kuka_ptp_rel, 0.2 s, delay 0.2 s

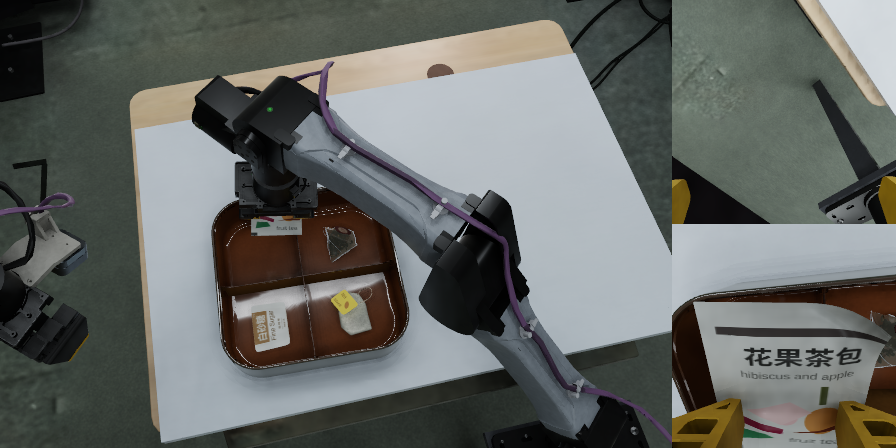R joints 41 140 141 -85 0 50, 372 13 115, 9 7 -99, -15 -98 -9, 41. L joints 0 88 81 -83 0 41, 260 312 170, -1 0 -100, -65 -76 0, 92. Camera -3 8 852, 41 -9 -91, -21 -98 0

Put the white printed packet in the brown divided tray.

R: PTP_REL {A1 1.02, A2 1.81, A3 -1.43, A4 3.03, A5 -0.04, A6 -0.43}
R: GRIP(28.6)
L: GRIP(93.0)
